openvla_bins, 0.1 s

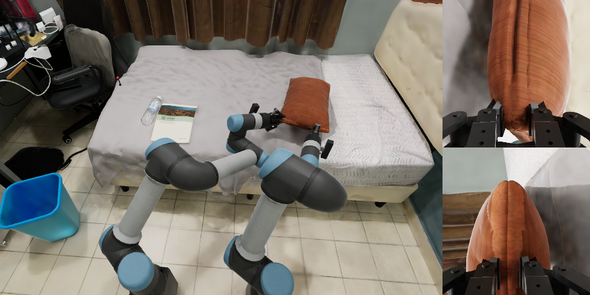R 455 -97 1196, 37 -61 70, -6 74 67, 14. L 305 -140 1227, 87 -11 47, 27 -70 -66, 16. Camera 1475, 0 -65 -76

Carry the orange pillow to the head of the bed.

128 128 128 128 128 128 0 128 128 127 128 128 128 0
